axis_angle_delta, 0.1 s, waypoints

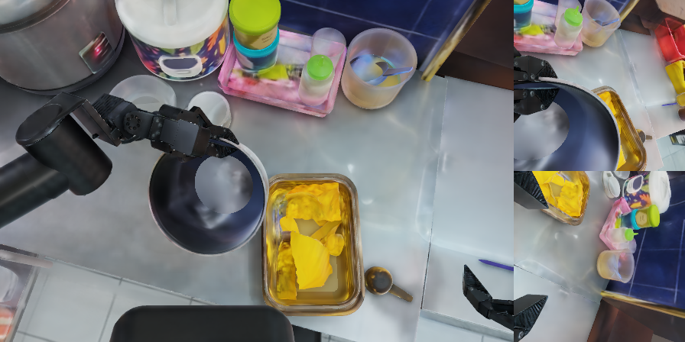R 263 -447 304, 75 29 -60, 37 -93 0, 103. L 441 29 287, 15 -63 -76, -91 22 -36, 7. Camera 141 -48 1115, 29 2 -96, 8 -100 0

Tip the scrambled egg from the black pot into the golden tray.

left position: -0.3 2.0 -3.0; rotation: 0.42 0.91 0.01 6.6; gripper: 0.0
